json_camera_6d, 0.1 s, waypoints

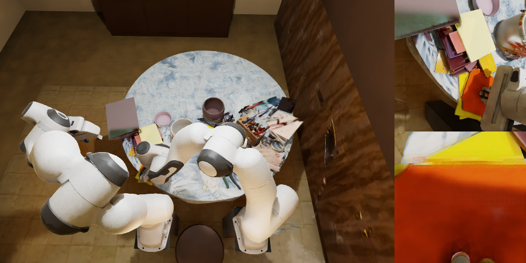R -248 208 1229, 0 48 88, 44 -79 43, 10. L -490 35 1008, 47 41 78, 88 -18 -43, 78. Camera 1221, 0 -46 -89
{"right": {"position": [-0.248, 0.208, 1.229], "rotation": [-0.899, -0.386, 0.206, 0.437, -0.791, 0.429], "gripper": 0.010}, "left": {"position": [-0.490, 0.035, 1.008], "rotation": [0.036, -0.893, 0.449, 0.882, -0.183, -0.435], "gripper": 0.078}}

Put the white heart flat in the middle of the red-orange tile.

{"right": {"position": [-0.249, 0.208, 1.230], "rotation": [-0.899, -0.389, 0.201, 0.438, -0.797, 0.416], "gripper": 0.005}, "left": {"position": [-0.490, 0.035, 1.007], "rotation": [0.038, -0.893, 0.448, 0.887, -0.176, -0.427], "gripper": 0.078}}
